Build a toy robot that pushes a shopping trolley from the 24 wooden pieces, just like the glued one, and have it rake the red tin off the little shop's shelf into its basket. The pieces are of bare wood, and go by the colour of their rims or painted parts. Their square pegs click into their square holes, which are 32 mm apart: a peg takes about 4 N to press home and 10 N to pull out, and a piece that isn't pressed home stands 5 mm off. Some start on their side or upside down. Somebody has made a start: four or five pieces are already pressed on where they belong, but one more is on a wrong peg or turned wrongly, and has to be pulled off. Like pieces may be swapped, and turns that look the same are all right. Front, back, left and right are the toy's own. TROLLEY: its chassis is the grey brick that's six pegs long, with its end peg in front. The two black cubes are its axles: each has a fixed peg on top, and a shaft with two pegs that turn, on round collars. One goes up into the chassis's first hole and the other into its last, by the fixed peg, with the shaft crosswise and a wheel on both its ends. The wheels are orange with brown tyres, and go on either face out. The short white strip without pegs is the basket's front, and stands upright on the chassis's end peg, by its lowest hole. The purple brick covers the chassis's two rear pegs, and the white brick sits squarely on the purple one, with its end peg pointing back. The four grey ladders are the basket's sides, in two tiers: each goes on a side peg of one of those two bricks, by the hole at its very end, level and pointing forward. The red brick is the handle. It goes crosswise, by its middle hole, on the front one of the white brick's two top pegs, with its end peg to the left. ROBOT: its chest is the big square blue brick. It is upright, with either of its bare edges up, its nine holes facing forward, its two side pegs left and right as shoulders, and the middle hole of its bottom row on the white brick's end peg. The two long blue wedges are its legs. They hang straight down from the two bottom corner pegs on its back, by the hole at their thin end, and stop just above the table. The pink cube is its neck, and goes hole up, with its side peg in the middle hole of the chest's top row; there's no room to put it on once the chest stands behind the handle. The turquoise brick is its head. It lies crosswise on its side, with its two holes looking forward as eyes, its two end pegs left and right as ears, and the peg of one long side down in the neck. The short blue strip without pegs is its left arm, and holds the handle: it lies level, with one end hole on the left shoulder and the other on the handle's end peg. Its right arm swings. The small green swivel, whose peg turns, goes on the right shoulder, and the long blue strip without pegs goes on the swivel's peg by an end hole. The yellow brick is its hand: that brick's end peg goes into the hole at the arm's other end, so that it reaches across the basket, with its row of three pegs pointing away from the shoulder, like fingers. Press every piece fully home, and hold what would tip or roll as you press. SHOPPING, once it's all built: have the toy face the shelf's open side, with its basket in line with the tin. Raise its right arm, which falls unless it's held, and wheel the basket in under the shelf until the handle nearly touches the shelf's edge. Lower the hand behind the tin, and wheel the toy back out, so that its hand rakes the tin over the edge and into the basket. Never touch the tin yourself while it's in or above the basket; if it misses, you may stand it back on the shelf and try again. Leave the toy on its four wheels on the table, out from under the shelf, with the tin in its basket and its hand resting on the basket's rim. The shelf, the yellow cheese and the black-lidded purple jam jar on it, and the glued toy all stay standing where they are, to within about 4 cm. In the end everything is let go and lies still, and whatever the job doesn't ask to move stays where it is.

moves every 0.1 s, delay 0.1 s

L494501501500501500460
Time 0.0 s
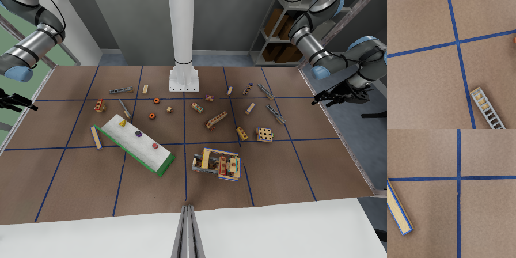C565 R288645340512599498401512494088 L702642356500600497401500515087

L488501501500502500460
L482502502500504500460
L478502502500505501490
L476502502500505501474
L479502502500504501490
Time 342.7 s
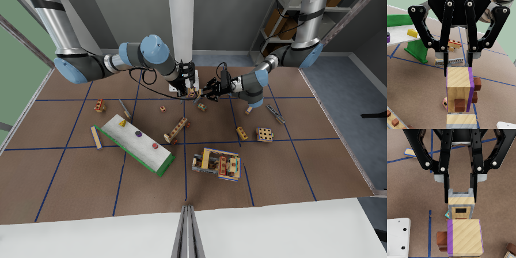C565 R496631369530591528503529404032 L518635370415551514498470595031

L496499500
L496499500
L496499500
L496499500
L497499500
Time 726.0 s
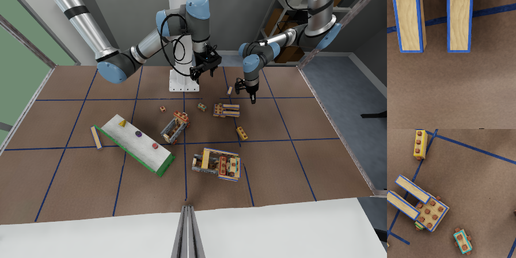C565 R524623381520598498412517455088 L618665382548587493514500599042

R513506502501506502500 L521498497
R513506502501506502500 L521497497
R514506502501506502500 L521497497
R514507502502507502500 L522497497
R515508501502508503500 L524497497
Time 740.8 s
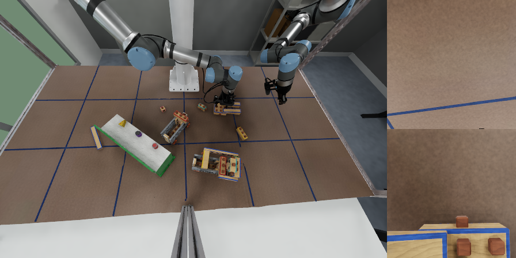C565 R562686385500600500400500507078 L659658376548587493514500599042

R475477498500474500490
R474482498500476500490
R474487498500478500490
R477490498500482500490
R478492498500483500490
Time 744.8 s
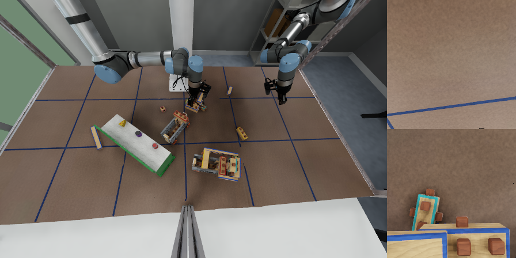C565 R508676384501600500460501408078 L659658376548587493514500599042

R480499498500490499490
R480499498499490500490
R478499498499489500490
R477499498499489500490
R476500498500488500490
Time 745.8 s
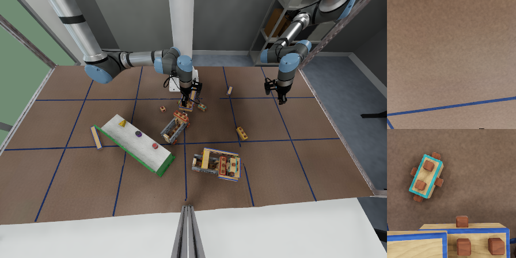C565 R495676384501600500482500402078 L659658376548587493514500599042

R476499498500489500490
R477499498500490500490
R477500498500490500490
R477500498500489500490
R477500499500489500490
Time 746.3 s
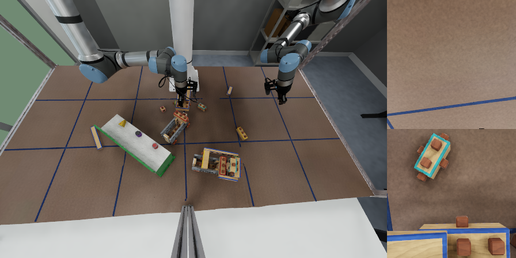C565 R488676384501600500493500400078 L659658376548587493514500599042

R476500499500489499490
R476499499500489499490
R477499498500489499490
R477499498499489500490
R476499498499489500490
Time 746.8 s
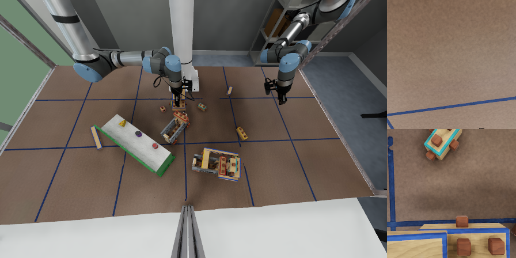C565 R480676384501600501505500400078 L659658376548587493514500599042

R476499498499489500490
R476499498500490500490
R476499498500490500490
R476499498500490499490
R481499498500492499490
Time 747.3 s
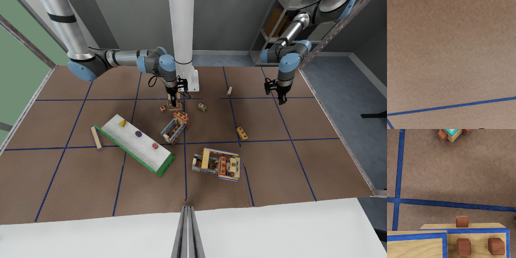C565 R472676384501600500517500401078 L659658376548587493514500599042

R481499498500491499490
R480499498500491500490
R479499498500491500490
R477500498500490500490
R476500498500490500490
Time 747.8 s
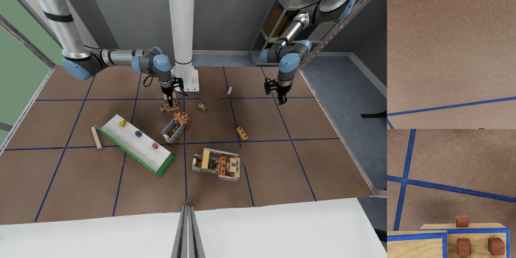C565 R467676384501600500525500403078 L659658376548587493514500599042

R476499498500490499490
R479499499500491499490
R479499499500492499490
R479499499499492500490
R478499498499491500490
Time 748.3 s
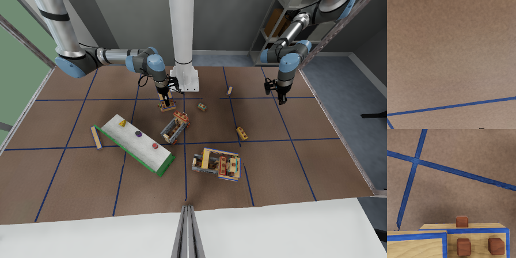C565 R460676384501600501534500406078 L659658376548587493514500599042

R477499498499491500490
R476499498500491500490
R476499498500491500490
R476499498500491500490
R481499498500493499490
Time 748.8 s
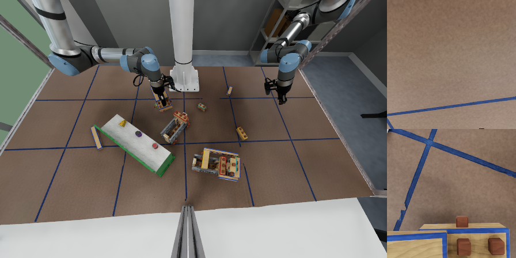C565 R452676384501600500543500410078 L659658376548587493514500599042

R481499498500493499490
R481498498500493499490
R479498498500492500490
R478498499500492500490
R478498499500492500490
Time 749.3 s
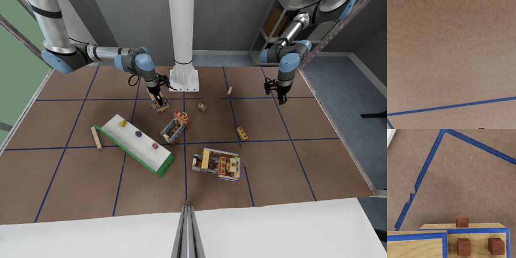C565 R446676384501600501550500413078 L659658376548587493514500599042

R479498499500493500490
R481499499500494499490
R483499498500494499490
R485499498500495499490
R488499498500496500490
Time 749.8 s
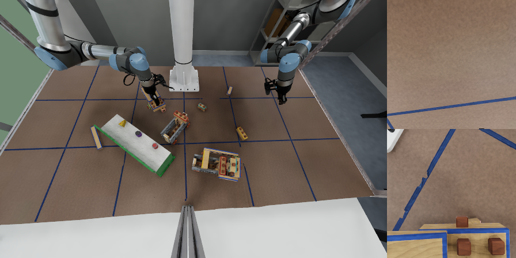C565 R440675384501600501556500417078 L659658376548587493514500599042

R489499499499496500490
R490499499499497500490
R490498499499497500490
R491498498500497500490
R492498498
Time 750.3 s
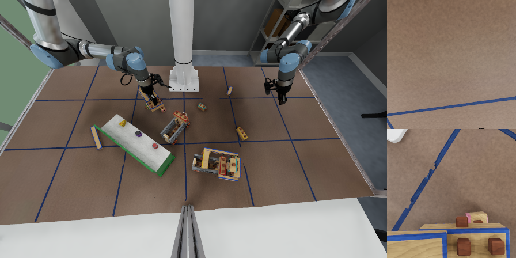C565 R437675384501600500559500419078 L659658376548587493514500599042

R493499498500497499490
R493499499
R494499499
R494499499
R495499499500498500490
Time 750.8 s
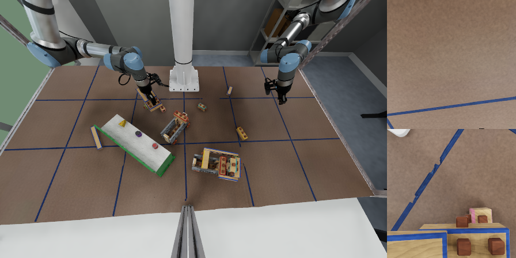C565 R434675383501600500561500421078 L659658376548587493514500599042

R496499499
R496499499
R496499499
R496499499
R496499499
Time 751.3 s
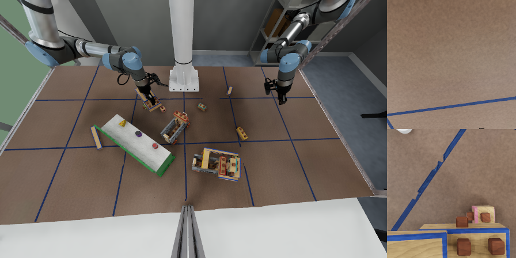C565 R433675383501600501562500421078 L659658376548587493514500599042

R496499499500499500490
R496499499
R496499498
R497499498500498499490
R497499498
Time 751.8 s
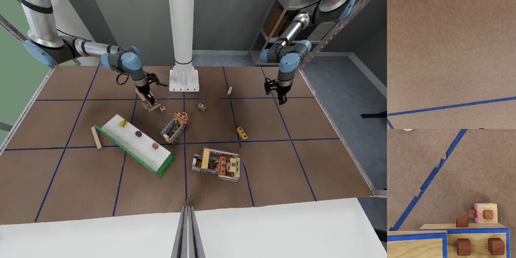C565 R432675383501600501563500422078 L659658376548587493514500599042

R498499499
hold
hold
hold
hold
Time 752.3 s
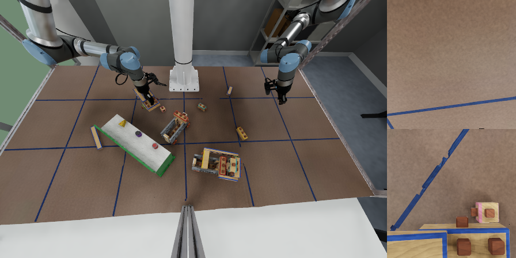C565 R431674383502600501564499423078 L659658376548587493514500599042

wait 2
R506501502
R511501505
R516502507
R519503510
R520504510
R515504508
R515504508499500501490
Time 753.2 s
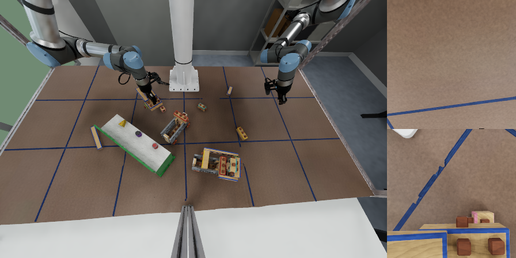C565 R436675385502600500564499423078 L659658376548587493514500599042

R513505508
R513506508
R513506508
R513506507
R512506507
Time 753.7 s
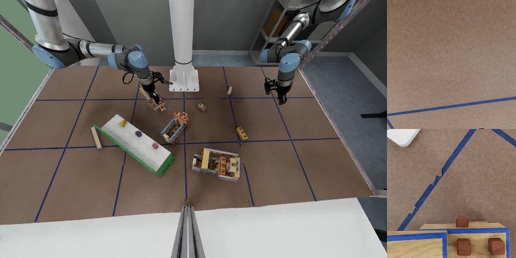C565 R440676387502600500564498423078 L659658376548587493514500599042

R511505506
R508504505
R506506504
R504507503
R502508503
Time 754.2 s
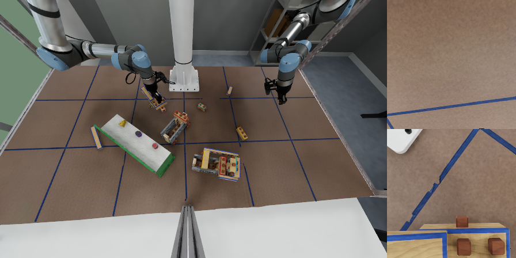C565 R443677388502600499564498423078 L659658376548587493514500599042

R502508502
R502508502
R502508502
R502508502
R502507502
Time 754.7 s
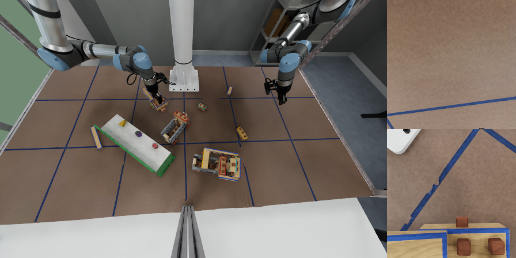C565 R444679389502600500564499423078 L659658376548587493514500599042

R501506502
R501505502
R501505501
R501505501
R500506501
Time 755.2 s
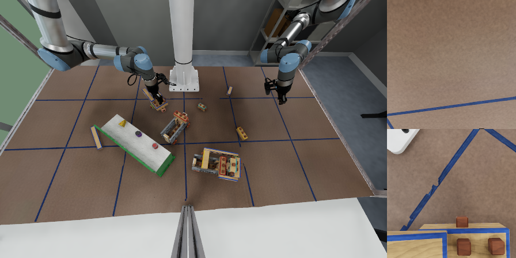C565 R444680389502600500564499423078 L659658376548587493514500599042

R500506501
R500506501
R500506501
R500506502
R500506502
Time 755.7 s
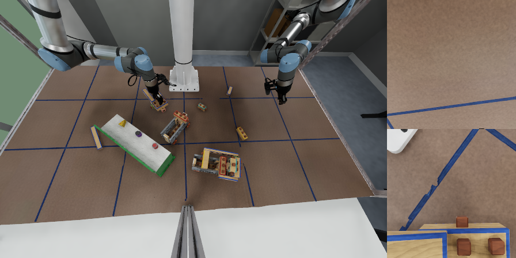C565 R444681389502600499564498423078 L659658376548587493514500599042

R499505502
R499505501
R499504501
R499503501
R500502501
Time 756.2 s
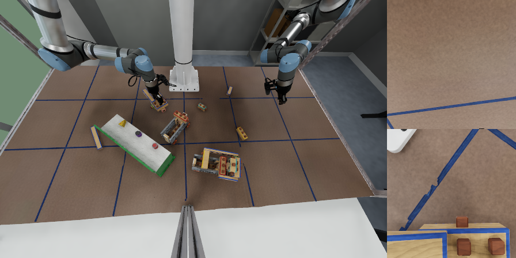C565 R444682389502600500564499423078 L659658376548587493514500599042

R500502501
R500502501
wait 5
R499500500
R499501501
hold
R499502501
R500502500
R500503500
R500504500
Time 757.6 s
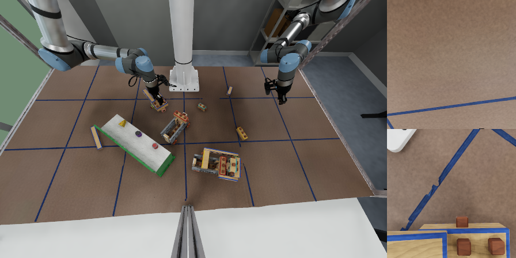C565 R444683389501600500564499423078 L659658376548587493514500599042

R500504500
R500504500
R500504500
R500504500
R500503500
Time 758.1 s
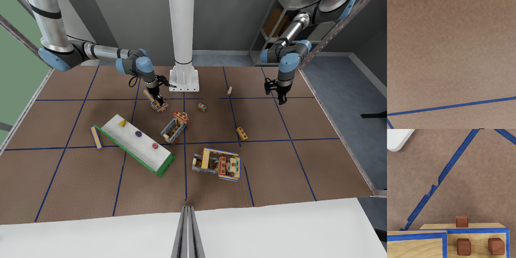C565 R444684389501600500564499423078 L659658376548587493514500599042

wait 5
R500501500
R500502500
R500503500
R500503500
R500503500
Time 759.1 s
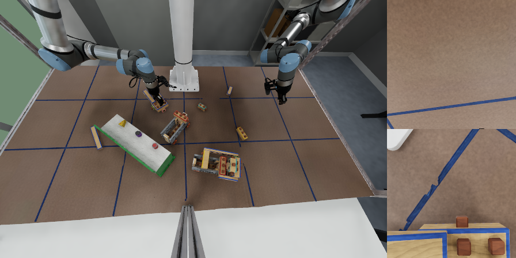C565 R444685389501600500564499423078 L659658376548587493514500599042

R500504500
R500504500
R500504500
R500504500
R500503500
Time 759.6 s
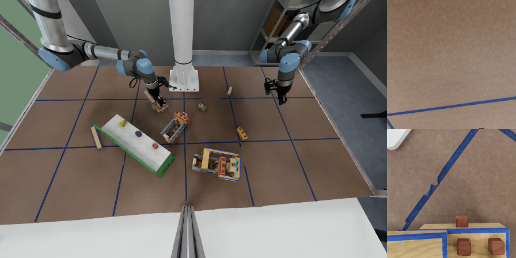C565 R444686389501600500564499423078 L659658376548587493514500599042

hold
hold
hold
hold
L494499500501502501515
L488499500502505501515
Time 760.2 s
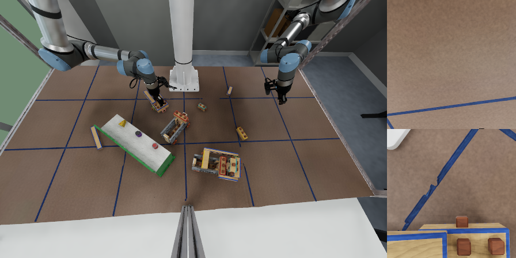C565 R444686389502600500564499423078 L659658376548587493514500599042

L482498501502507502515
L477498501503509502515
L475498502503509502500
L478498501502508501500
L478498501503509501500
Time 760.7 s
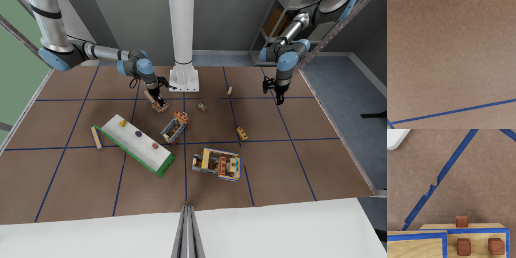C565 R444686389502600500564499423078 L654658376546588492521498598057

L478498501503510501500
L477498501503511501500
L475498501503512501500
L475498501503513501500
L480498501502510501500
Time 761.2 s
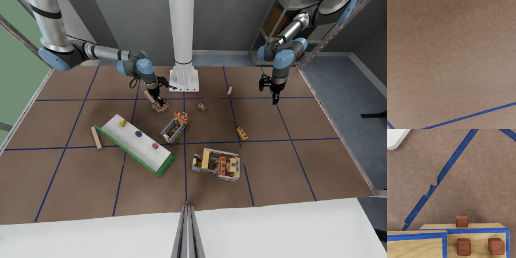C565 R444686389502600500564499423078 L647657377544589490532495595057

L480498501502511501500
L479498501503511501500
L477498500503513501500
L475498500503514501500
L478498500503512501500
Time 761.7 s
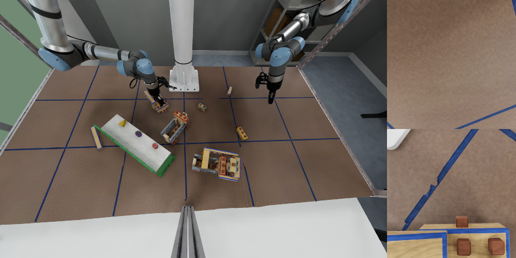C565 R444686389502600500564499423078 L640657377542590487544492589057

L477498501503513501500
L477498501503514502500
L476498501503515502500
L475497501503515502500
L480498500502512501500
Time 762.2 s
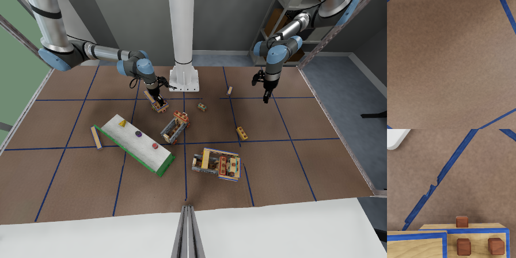C565 R444686389502600500564499423078 L634656378538591484556490582057

L479498500502513501500
L478498500502514501500
L477498501503515501500
L476498501503515501500
L476497501503516501500
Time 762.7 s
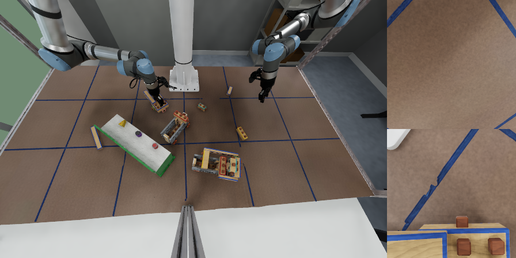C565 R444686389502600500564499423078 L628656378535592482566489574057

L475497501503517501500
L475497501503518501500
L477498501503517501500
L476498500502517501500
L476498500502517501500
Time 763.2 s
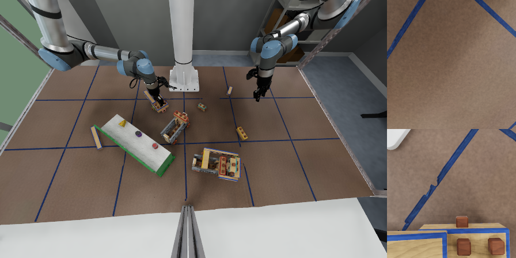C565 R444686389502600500564499423078 L621655379531593479579487560057

L475498500502518500500
L478498501502516500500
L477497501502517500500
L477497501502517500500
L475497501502519501500
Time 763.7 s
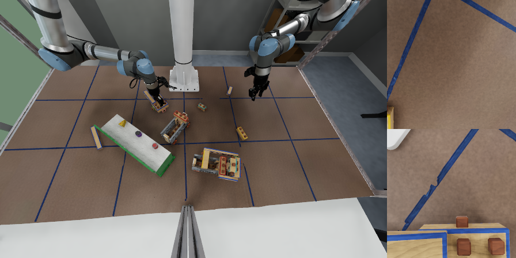C565 R444686389502600500564499423078 L615655379527593477588486546057

L479498500502516501500
L478498500502517501500
L478498500502517500500
L476497501501519500500
L479498501501516500500
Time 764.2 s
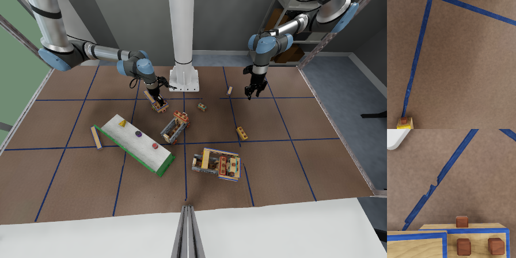C565 R444686389502600500564499423078 L608655379522594474594486529057

L479497501501517500500
L478498501501517500500
L476497501501519500500
L480498501501516500500
L479498501501516500500
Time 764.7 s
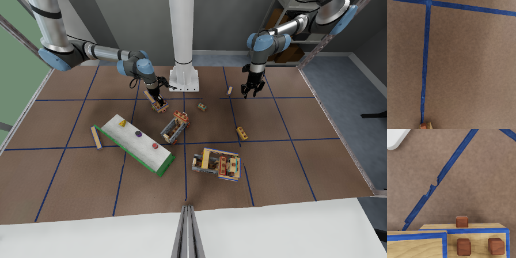C565 R444686389502600500564499423078 L602654380518594472598485512057

L479498501500517500500
L477497501500519500500
L481498500500516500500
L480497500500517500500
L479497500500517500500
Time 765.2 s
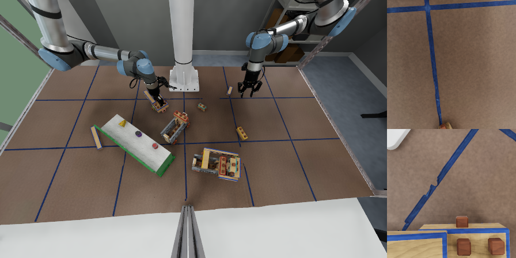C565 R444686389502600500564499423078 L596654380513595470599485494057

L477497501500519500500
L481498501500515500500
L480498501500516500500
L479498501499517500500
L477497501499519500500
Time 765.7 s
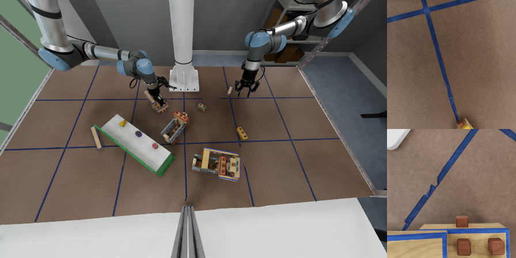C565 R444686389502600500564499423078 L590653380508595469596485478057

L475497501499521500500
L474497501499522500500
L474497501499522500500
L474497501498522499500
L474498501498522499500
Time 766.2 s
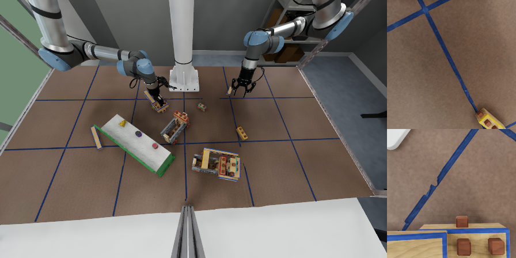C565 R444686389502600500564499423078 L583652381501594467589484457057

L474498501498522499500
L474498501498522499500
L474498501497523499500
L475498501497522499500
L475498501497522499500
